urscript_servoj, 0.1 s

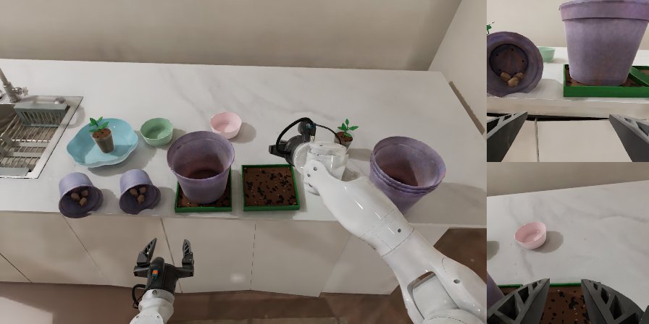R joints -32 -52 39 -88 92 34 -45, 659 -150 224, 82 13 -55, 6 -99 -15, 29. L joints 109 -90 -88 -103 0 0 0, 462 174 41, 99 -3 -16, -3 -100 1, 76. Camera 3 1 877, 67 -3 -74, -3 -100 2
servoj([-0.5652, -0.9048, 0.6819, -1.5386, 1.6112, 0.5934, -0.7830]) # right
rq_move(159) # right
servoj([1.8956, -1.5776, -1.5336, -1.7931, 0.0051, -0.0069, 0.0083]) # left
rq_move(0) # left

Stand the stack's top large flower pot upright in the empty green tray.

servoj([-0.5900, -0.8481, 0.7033, -1.5668, 1.6264, 0.5843, -0.7837]) # right
rq_move(155) # right
